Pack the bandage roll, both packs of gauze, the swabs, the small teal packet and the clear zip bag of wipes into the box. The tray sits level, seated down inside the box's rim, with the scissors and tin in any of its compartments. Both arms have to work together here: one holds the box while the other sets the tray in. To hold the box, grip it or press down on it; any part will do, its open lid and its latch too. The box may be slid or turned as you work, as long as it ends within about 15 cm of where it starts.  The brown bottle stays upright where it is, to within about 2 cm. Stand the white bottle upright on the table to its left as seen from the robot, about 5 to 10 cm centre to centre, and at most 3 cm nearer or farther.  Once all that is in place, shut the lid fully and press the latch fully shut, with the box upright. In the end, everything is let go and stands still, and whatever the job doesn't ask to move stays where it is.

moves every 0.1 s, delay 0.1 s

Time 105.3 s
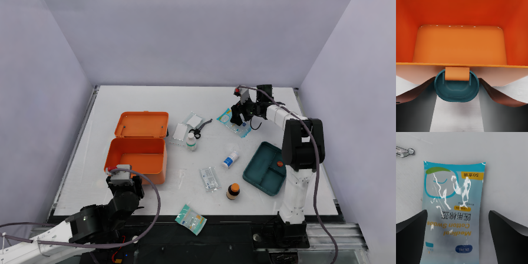C556 R547694409437559551564502577079 L447685318495533594600504503049

R491507490509503491500 L499502499499501503490
R495509496510503492500 L499502499499501503490
R501513496507503493500 L499502499499501503490
R502514498505503495500 L499502499499501503490
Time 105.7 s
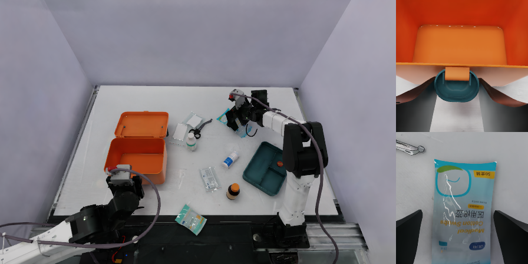C556 R544694404442560555564492576085 L447685318495533594600504503049

R502512502504502497500 L499502499499501503490
R502511501503501498500 L499502499499501503490
R501515499 L499502499499501503490
R501519497 L499502499499501503490
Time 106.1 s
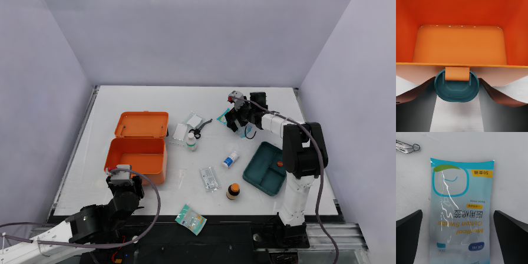C556 R544695405444559559565487575085 L447685318495533594600504503049

R501521496 L499502499499501503490
R501523495 L499502499499501503490
R501524495 L499502499499501503490
R501524494 L499502499499501503490
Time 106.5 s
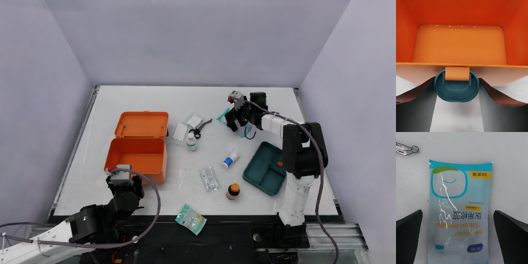C556 R544694405444558560565486575085 L447685318495533594600504503049

R501524494 L499502499499501503490
R501524494 L499502499499501503490
R501523494 L499502499499501503490
R501524494497500498500 L499502499499501503490
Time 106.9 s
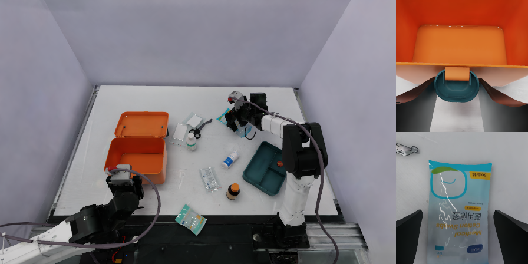C556 R544695405444557560565486574085 L447685318495533594600504503049

R501524494497501498500 L499502499499501503490
R501522494497500498500 L499502499499501503490
R500518496 L499502499499501503490
R500510498 L499502499499501503490
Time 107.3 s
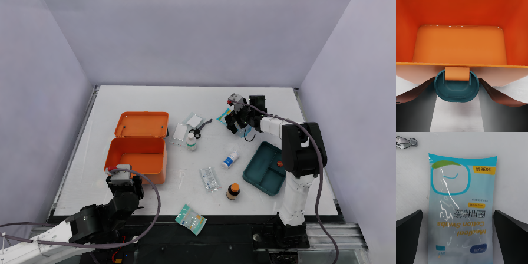C556 R544699404445559559565486574085 L447685318495533594600504503049

R499502500 L499502499499501503490
R500502499 L499502499499501503490
R500503498 L499502499499501503490
R500503498 L499502499499501503490
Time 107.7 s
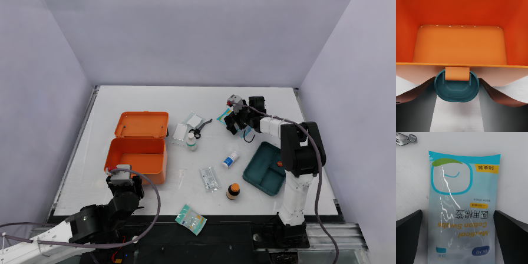C556 R544700404445559559565485575085 L447685318495533594600504503049

R500503498 L499502499499501503490
R500502498 L499502499499501503490
R500503498 L499502499499501503490
R500502498 L499502499499501503490
R500503498 L499502499499501503490
R500503498 L499502499499501503490
R500502498 L499502499499501503490
R500502498 L499502499499501503490
R500502498 L499502499499501503490
R500502498 L499502499499501503490
R500502498 L499502499499501503490
R500502498 L499502499499501503490
R500502498 L499502499499501503490
R500502499 L499502499499501503490
R498502497499500501500 L499502499499501503490
R497502495498500501500 L499502499499501503490
R497504495495500504500 L499502499499501503490
R498505496492501506500 L499502499499501503490
R498505496493500506500 L499502499499501503490
R498505496493501506500 L499502499499501503490
